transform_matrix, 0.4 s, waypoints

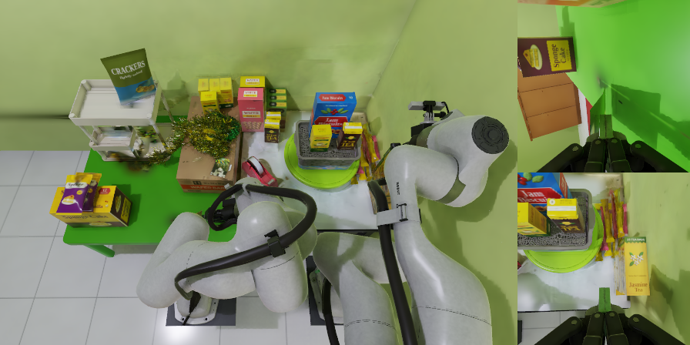R 292 -396 406, 47 -1 -88, 0 -100 1, 0. L 220 251 23, 1 90 -43, 1 -43 -90, 2. Camera -176 17 1143, 47 1 -88, 0 -100 -1
right matrix: 0.882 0.003 0.472 0.292 0.007 -1.000 -0.007 -0.396 0.472 0.009 -0.882 0.406; gripper: 0.000
left matrix: 1.000 0.011 0.010 0.220 -0.004 -0.426 0.905 0.251 0.014 -0.905 -0.426 0.023; gripper: 0.002

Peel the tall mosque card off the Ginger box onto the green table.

right matrix: 0.883 0.001 0.469 0.294 0.003 -1.000 -0.002 -0.395 0.469 0.003 -0.883 0.405
left matrix: 1.000 -0.002 -0.002 0.222 0.001 -0.420 0.908 0.260 -0.003 -0.908 -0.420 0.011; gripper: 0.000
